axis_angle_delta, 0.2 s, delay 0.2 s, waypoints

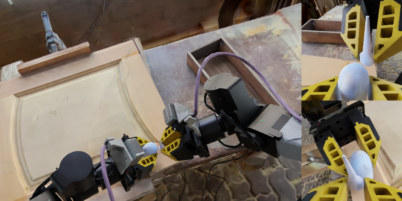R 251 -173 180, 8 92 -39, 94 -20 -26, 17. L 261 -136 160, 20 -95 -25, -98 -21 2, 28. Camera 102 -116 703, 46 -11 -88, -33 -94 -6

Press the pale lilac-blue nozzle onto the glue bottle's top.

right position: -0.1 -0.2 2.8; rotation: 0.86 -0.24 -0.46 8.7; gripper: 0.0
left position: -0.7 -1.0 -1.1; rotation: 0.45 -0.22 -0.86 2.3; gripper: 0.0
